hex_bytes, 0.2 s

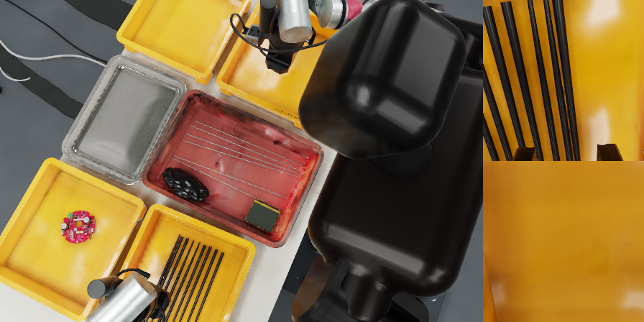R 111 962 497, 1 100 2, 46 -2 89, 42. L -224 1012 -101, 1 100 1, -89 0 46, 34. Camera 1104, 0 97 22, 100 0 0

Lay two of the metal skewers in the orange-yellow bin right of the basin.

87055D8348108127753B082D8026657EA80FB59001
